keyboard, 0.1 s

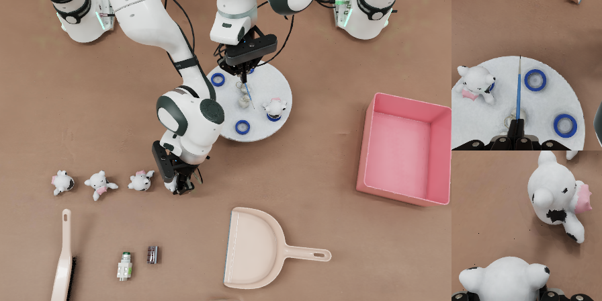R -190 1015 248, -41 86 -31, -42 12 90, 53. L 30 792 495, 9 96 -25, -93 0 -36, 3. Camera 1047, -2 94 34, 100 2 0

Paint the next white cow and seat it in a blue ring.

R> r1 x40 L> d7 s13 e9 x3
